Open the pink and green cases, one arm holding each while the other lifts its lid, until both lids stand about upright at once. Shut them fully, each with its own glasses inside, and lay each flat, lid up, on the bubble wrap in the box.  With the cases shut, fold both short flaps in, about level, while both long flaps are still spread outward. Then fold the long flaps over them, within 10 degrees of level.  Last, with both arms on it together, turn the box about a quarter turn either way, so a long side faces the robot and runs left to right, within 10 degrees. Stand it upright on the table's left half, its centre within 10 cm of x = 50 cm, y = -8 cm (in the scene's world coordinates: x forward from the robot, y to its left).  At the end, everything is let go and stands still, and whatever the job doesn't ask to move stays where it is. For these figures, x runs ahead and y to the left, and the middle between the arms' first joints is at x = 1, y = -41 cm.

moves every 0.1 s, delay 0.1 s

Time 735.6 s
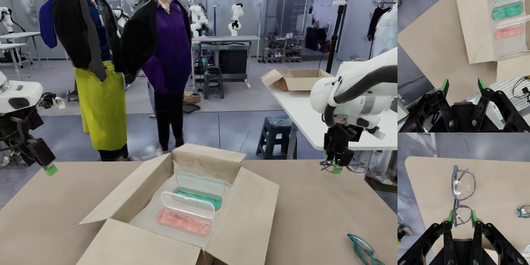C526 R605622432500600500499500400049e589521318 L401586384514597522585500447081e372512252

hold
hold
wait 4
R489496495501491499490
R477493490502483498490
R470491486503482498490
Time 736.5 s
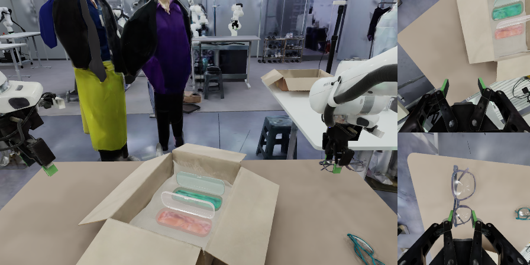C526 R598620430502600502515502401049e588519314 L401586384514597522585500447081e372512252

R474492486503482498490
R477493488502481498490
R474492488502481498490
R474492488503482498490
R475492487503482499490
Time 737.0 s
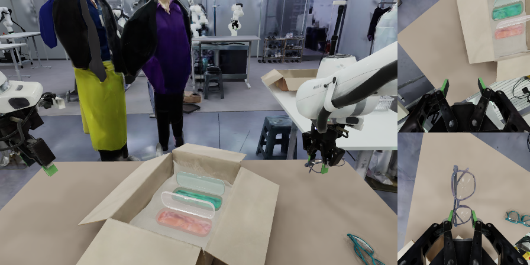C526 R584616423505600508549505413049e587513304 L401586384514597522585500447081e372512252

R475492487502481498490
R475491489502481497490
R474492489502482497490
R475492488502482497490
R476492488502482496490
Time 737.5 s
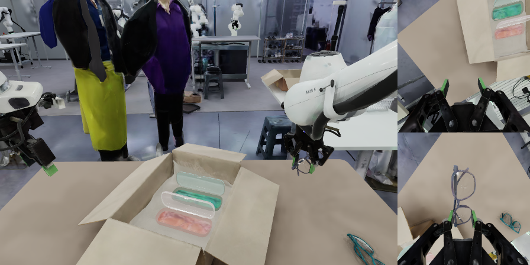C526 R571611418506599513574504433049e587510297 L401586384514597522585500447081e372512252

R475492488502482496490
R474492488502482496490
R475491488502482496490
R475492488501482495490
R475493488501482495490
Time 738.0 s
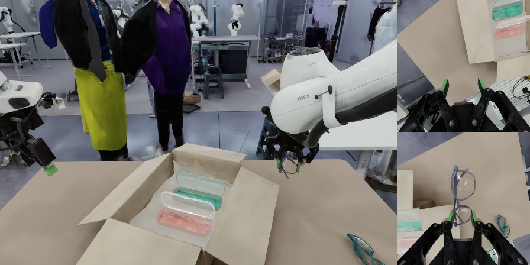C526 R555607411509598519594498466049e587508290 L401586384514597522585500447081e372512252

R475494488501482495490
R475494487501482496490
R474497488501482495490
R474499489501482494490
R473501489501482494490
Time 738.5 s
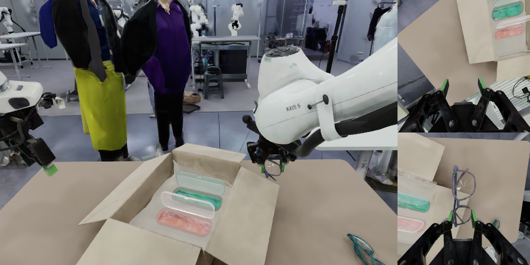C526 R541605404511596524599488501049e586508286 L401586384514597522585500447081e372512252

R474500488501483494490
R474500488501483494490
R474499488501482494490
R474500488501482494490
R474500489501483494490
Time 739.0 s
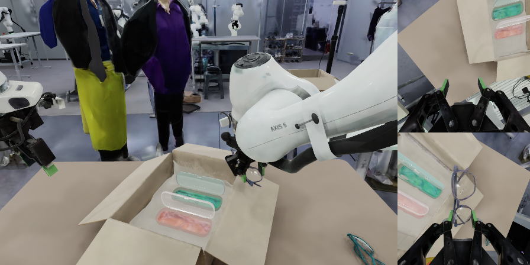C526 R528605398513595530593478531048e584508285 L401586384514597522585500447081e372512252

R473500488501483493490
R474500489500483493490
R474500489500483492490
R473499490500483492490
R473499489500483491490
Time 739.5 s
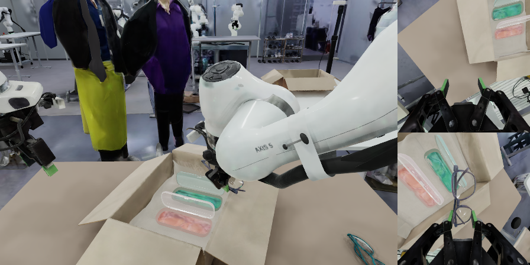C526 R511605391515592536571465561049e581508286 L401586384514597522585500447081e372512252

R473500489499484491490
R473500490500484491490
R473500490500483492490
R474501490500484492490
R476501491500486493490
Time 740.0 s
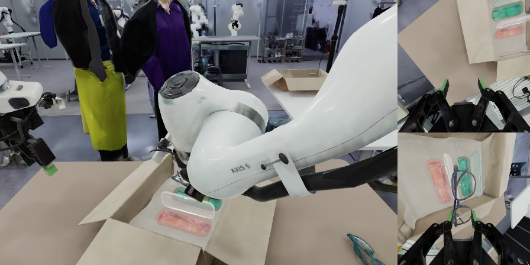C526 R497605384516590540543457579049e576509288 L401586384514597522585500447081e372512252

R484501495500492495490
R491507497500497498490
R493510499500498499490
R490513497
R492510498
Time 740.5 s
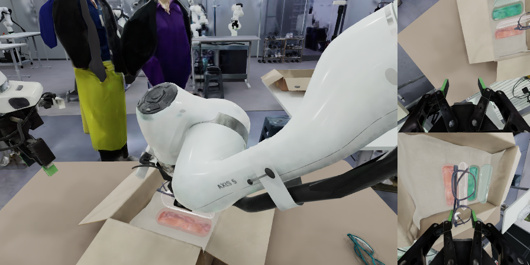C526 R492610382517589541536455582048e573510290 L401586384514597522585500447081e372512252

R494506499500499499490
R495505499
R494506499
R495505500
R495505500500499500490
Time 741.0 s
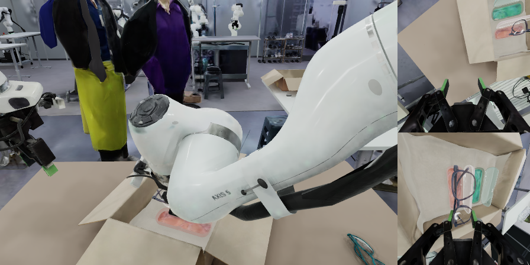C526 R490613381517589542535455582048e571511291 L401586384514597522585500447081e372512252

R496505500
R497503500
hold
hold
hold
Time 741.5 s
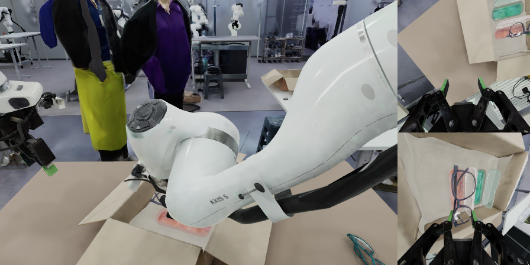C526 R488614381516589542534455583048e570512292 L401586384514597522585500447081e372512252

hold
R501512503
R502522505
R501525505
R501518504
R501510503
R501510503
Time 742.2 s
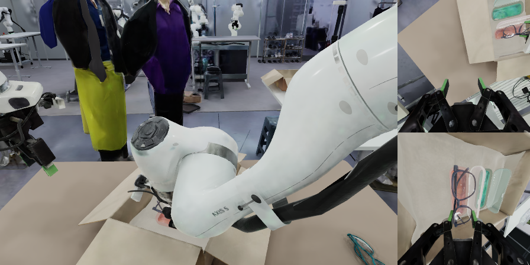C526 R489624383517589542534455583048e567514296 L401586384514597522585500447081e372512252

R501509503
R501508503
R501506503
R501507503
R501508503
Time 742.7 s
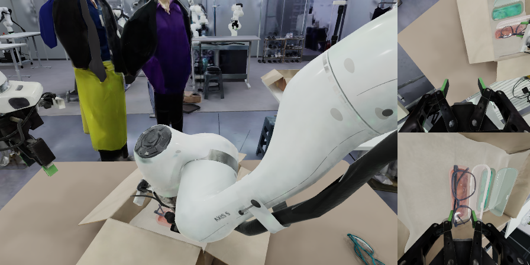C526 R490628384517589542534455583048e566515297 L401586384514597522585500447081e372512252

R501505502
R501502501500500500514
R501501500500500500509
R500501500500500500509
hold
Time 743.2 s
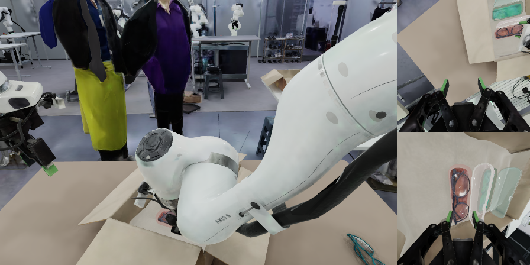C526 R490629385517589542534455583057e566515298 L401586384514597522585500447081e372512252

hold
hold
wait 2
R498487494 L511503502500505501494
R496473488 L522505504499510503494
R496468484 L524506506499510503495
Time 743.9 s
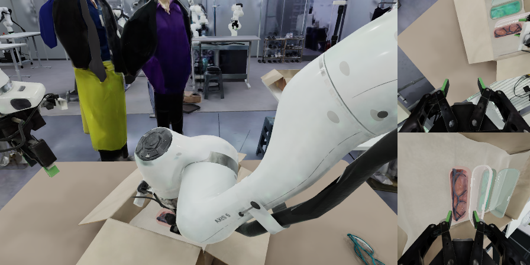C526 R488622382516589542534455582057e568514295 L407588385513597520579501439075e372511255

R504470488497503501500 L524506507499511503493
R511473493495506503500 L526507506500514503493
R510480497497503502500 L520504504500508502495
R513482495496504503500 L520505506500508502495
R519484494494507505500 L524505506499513503495
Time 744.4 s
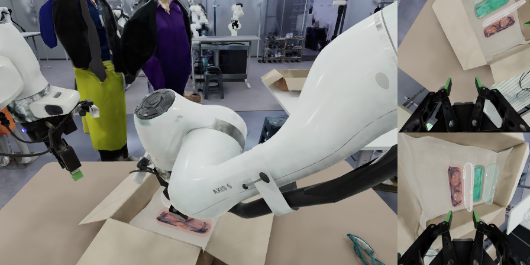C526 R493610379515592535544462581057e575510288 L419591387512598517565505424066e375508265

R530481497494509506500 L536509507499515504489
R534486494495508505500 L535509509499515504492
R534500491494508505500 L531508508499515504488
R534502495495508505500 L531507507499514504494
R535501495495507505500 L532508508499514504489
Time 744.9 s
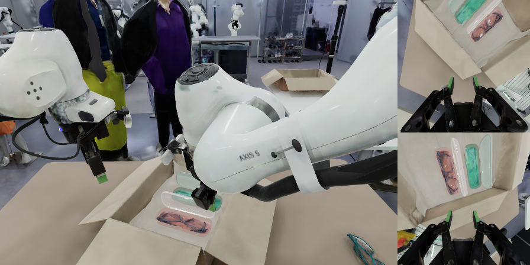C526 R511606377511596525560474575057e584507280 L438596390508599512540508409050e381506277

R534501493495507505500 L532508508499515504494
R534502494495508505500 L531507508499515503489
R534504495496508504500 L532507507498515502494
R533507494496508504500 L533507506498515502489
R533507494496508504500 L532507507498515502494
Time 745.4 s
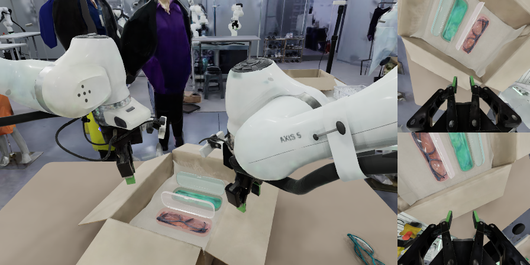C526 R529608375507599515573485566057e592506274 L455600394506600508512507401035e390506289

R533508495496508503505 L533508507497515502488
R532509495496508503505 L532508507497515502494
R532510495496508503500 L532507508498515502489
R533509495497508503500 L533506507498515502495
R532509494498508503500 L532507507497515502488
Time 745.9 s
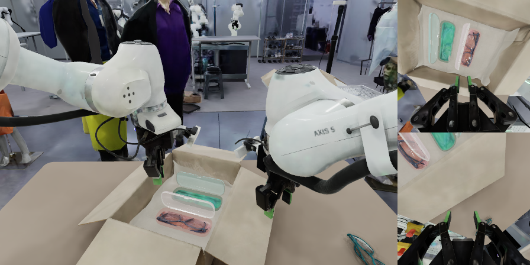C526 R545612373504600509583492555062e597506269 L471604396503600504485504401021e401509300

R532510494498508502500 L533508508497514502492
R533510495498508502500 L533508508498515502488
R532510496498508502500 L533506507498515502494
R532510495498508502500 L518503504499508502495
R532510495498508502500 L504500502
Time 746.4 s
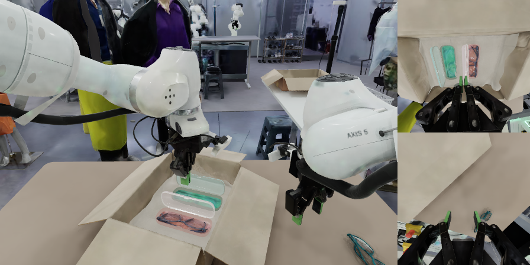C526 R564618371502600504592497540062e601507265 L487608399499600500462499408007e411514309

R532509496498508502500 L496497500
R532509496498508501500 L497498499
R533510495499508501500
R532510495500508501500
R529509495500508501500
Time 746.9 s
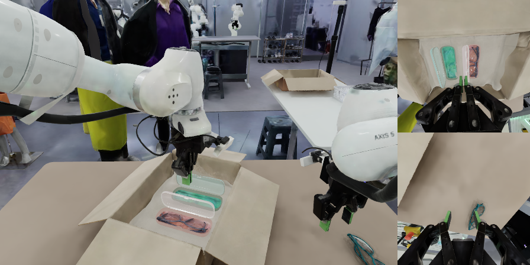C526 R580623369500600501597500526062e602507263 L486608399499600500462500408007e412515310

R524507497500506500500e496500496
R519505498500505500500e495500498
R510503498
R507503498499502500505
R508503498499502500505
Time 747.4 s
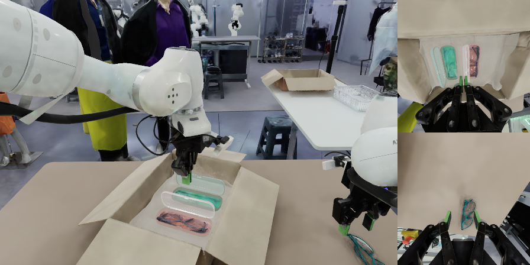C526 R589626368500600501599500517066e602507261 L486608399499600500462500408007e412514309

R511504498499502500500
R509503499500502500500
R507503499
R507503499500501500500
R507503499500502501500
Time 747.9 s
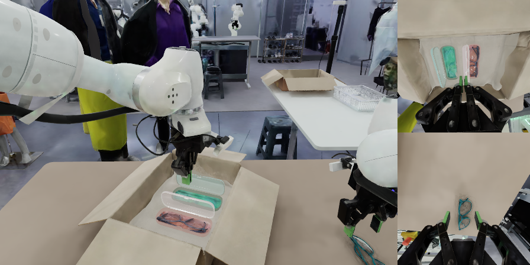C526 R593627367500600500599500514067e602507261 L486608399499600500462500408007e412514309

R507502499
R504502499
hold
hold
hold
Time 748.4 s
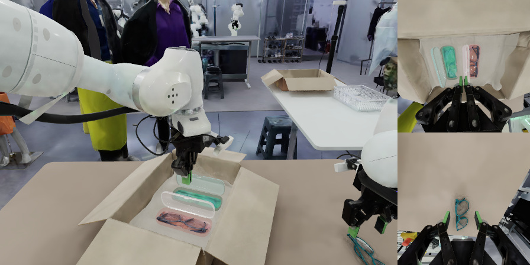C526 R595628367499600500599501513067e601507263 L486609399499600500462500408007e412514309

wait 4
R499515499 L499514496
R499530498 L498528491500499500500
R499529499 L499527492
R500517501 L498514491
R500508501 L496507488
R500507500 L494511485
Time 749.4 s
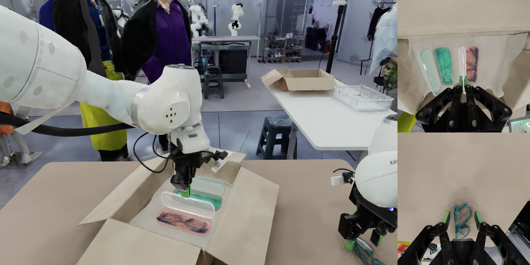C526 R595638367500600500599500512068e600507268 L484617395500600500462500407007e411514309

R500504500 L494514486
R499499501500500500462 L495518489
R500499500500500500462 L497520492
R500500500499500500465 L500519498
R500500500499500500475 L501516501
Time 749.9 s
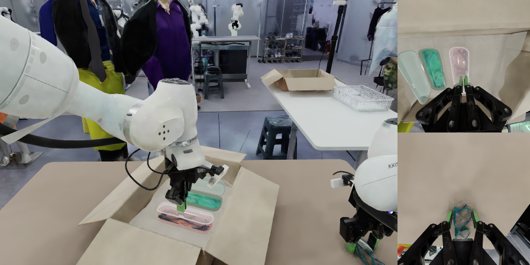C526 R595639367500600500599500513046e600507268 L482625389500600500462500407007e410513306

R500485500500500500483 L501512502
R500470500500500500484 L501509502
R500470499500500500484 L501506502
R500472498 L501499501
R500473499 L501491501
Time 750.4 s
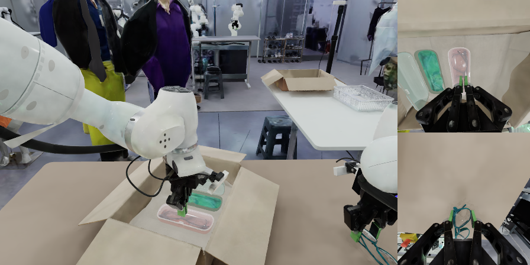C526 R594629367499600500599501513046e602508261 L482627390500600500462500407007e410513307

R501472500 L500489501
R502486499 L499479500
R501502499 L499476500
R500503500 L500474500
L500486499
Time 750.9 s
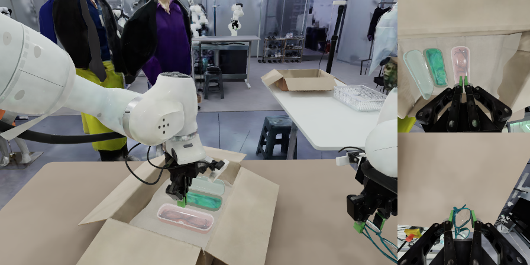C526 R594622367499600500599501513046e603508257 L482616390500600500462500407007e408512305

L500491500
L500490500
L500487500
L500489500
L500493500
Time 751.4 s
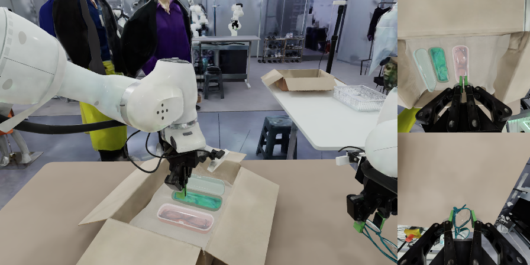C526 R595622367499600500599501513046e603508257 L482611390500600500462500407007e407511303

L500493500
L500492500
L500492500
L500494500
L500497500
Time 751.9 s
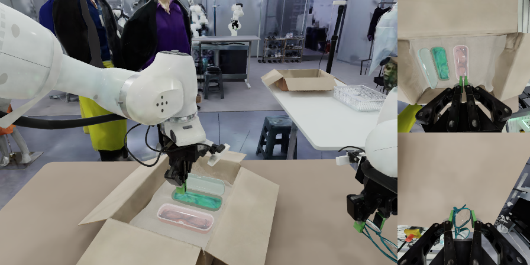C526 R595622367499600500599501513046e602508257 L482608390500600500462500407007e405510302

hold
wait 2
R487496505501497499490 L487495499501493499500
R474492510503493498490 L473489497502486498500
R466490514503492497490 L464486496502484497500
R470492513503493498490 L466487495502485498500
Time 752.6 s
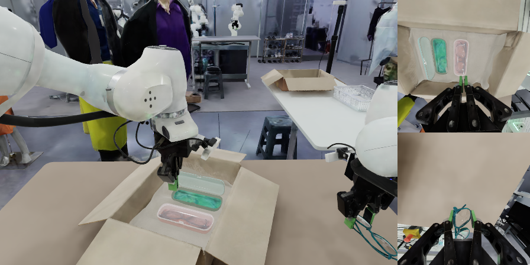C526 R584618370502600504597497522046e602508258 L471603389502600502482502402007e399508297

R472492514503492498490 L470492496502485498500
R470491513503492498490 L469492496502484497500
R469491513503492498490 L467491496502484496500
R469492514503492498490 L467492496502485496500
R470492514503492498490 L469494495501485496500
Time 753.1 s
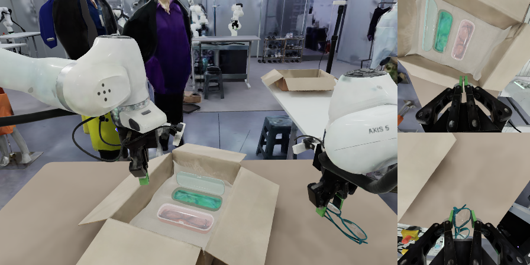C526 R569613377505599511593491537046e599507263 L454598388506600506512506401007e388506285

R470491513502492498490 L468494495501485496500
R470491513503492498490 L468493496501485496500
R469491513503492497490 L468493496501485496500
R470492513503493498490 L468493496501485496500
R469492514502493498490 L468493496502485496500
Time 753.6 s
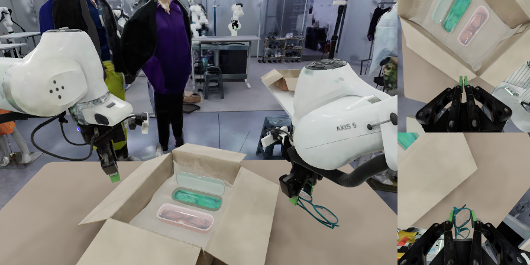C526 R554608383508598516586485548046e596506268 L438594387510599510538505408007e380506275

R470492514502492498490 L468493495502485496500
R469492513503492497490 L468494496501484496500
R469494513503492497490 L467493497501484496500
R469497513502492497490 L468493496501485496500
R468499514502492497490 L468493495501485496500
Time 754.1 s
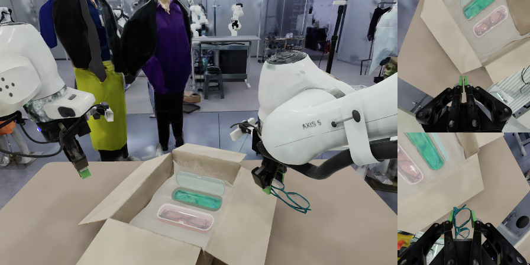C526 R536605390510597523576478561046e589507277 L419590386513598516566503425007e374509262

R468500514502493496490 L467493495501485497500
R468501514502493496490 L467493496501485497500
R468501514502493496490 L468493496501485496500
R468501515502492496490 L477496496501490497500
R467501513502492495490 L486498497500494498500
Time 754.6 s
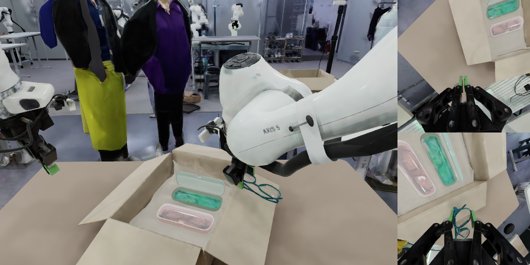C526 R520605397513595529564470570046e582509287 L403586384514597521583500444007e373511254

R468501513502493496490 L492499499500495499500
R468501514502493496490 L494499500
R468500514503493496490
R468501513502493496490 L502500499
R468502513502493496490
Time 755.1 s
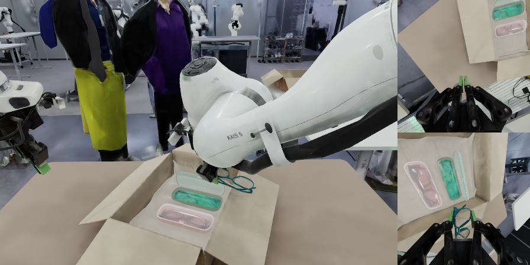C526 R503605403515592535552462577046e573513297 L402586384514597522585500447007e373512252

R468501515502492496490
R467501514502492496490
R469504513502493496490
R473506512502494496490
R476507510501496497490
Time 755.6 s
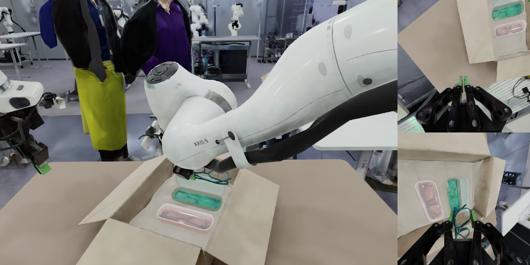C526 R488607410517590541539456581046e564519305 L402586384514597522585500447007e373512252

R481505508501497498490
R487507506
R492511503
R494511503
R494508503
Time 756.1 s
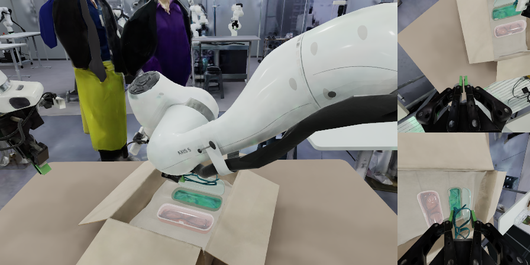C526 R483610412517589541537455581046e560523309 L402586384514597522585500447007e373512252

R494507502
R494507502
R494507503
R495507503
R497505502
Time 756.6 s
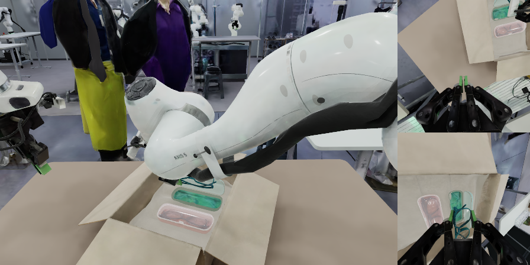C526 R481613413517589541537455581046e558524310 L402586384514597522585500447007e373512252

R498503501
hold
hold
hold
hold
hold
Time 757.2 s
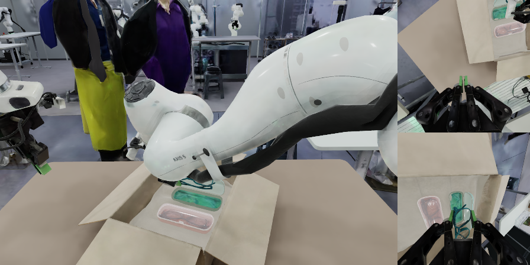C526 R481614413517589542537455581046e558525311 L402586384514597522585500447007e373512252

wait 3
R501512502
R502522504500499500490
R502526505
R501518504
R501510502
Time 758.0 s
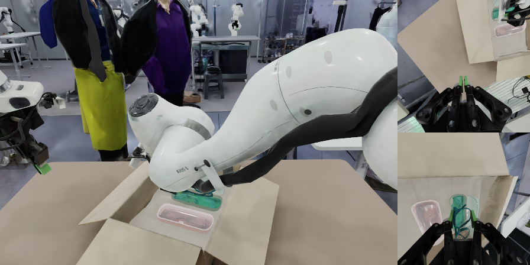C526 R481623415517589542536455582046e556527313 L402586384514597522585500447007e373512252

R501509502
R502509503
R502508503
R501506502
R501506502
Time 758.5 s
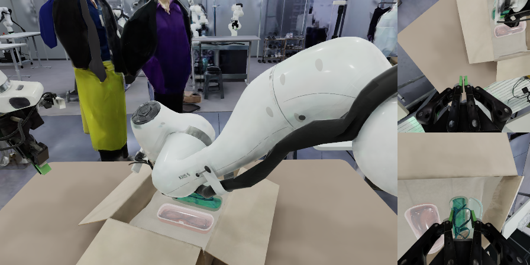C526 R482627416517589542536455582046e555529315 L402586384514597522585500447007e373512252

R501507502
R501506502
R501503501500499500514
R501500500500500500509
R501500500500500500509
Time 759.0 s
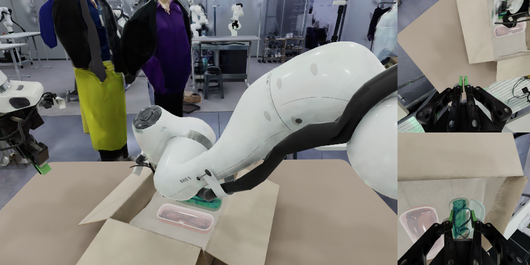C526 R482629417517589542536455582054e555529315 L402586384514597522585500447007e373512252

hold
hold
hold
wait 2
R498487493 L510503504500504501500
R496473487 L519505508500508502500
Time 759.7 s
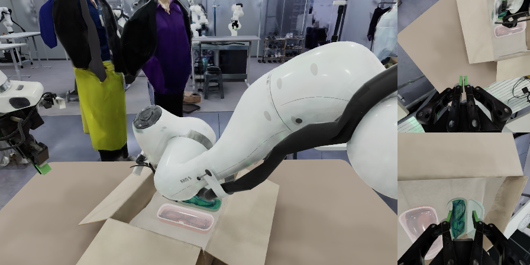C526 R481626415517589542536455582055e557527314 L404587384514597521582501443007e373511255

R496469485 L522505511499508502500
R504471493499499504495 L523505514499509503500
R510474503499498509495 L527505515499511503500
R516468506499497511500 L531507515499512503500
R520475506499497511492 L530508517500512503500
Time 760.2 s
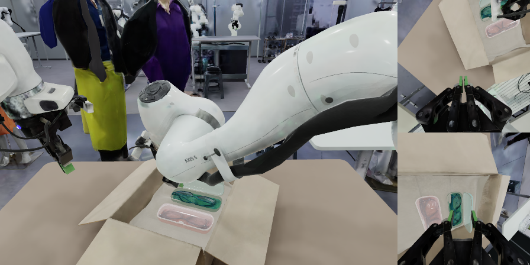C526 R484610415507590542538458583049e563521309 L417590390513598517570503429007e375508264

R522486509498497512492 L529507516500512504500
R527492514499497512495 L530506515499512503500
R528495515499497512494 L530507516499512503500
R526498511499497512494 L530507516499512503500
R528501513500497512493 L530507514499512504500
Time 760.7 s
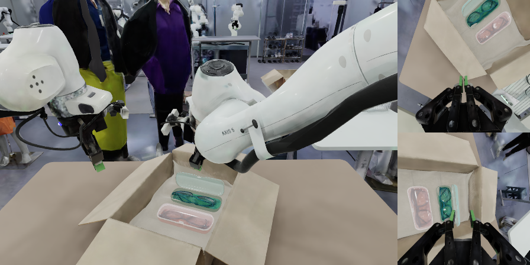C526 R500606422483590541543469585035e575515304 L435594397510599513549507413007e383506280

R529500515500497512493 L531506515499512504500
R528499513499496512493 L529506516499512504500
R527498514499496512493 L529506516499512503500
R528498515500497512494 L530507515499512503500
R527499514500497512494 L531507515499512502500
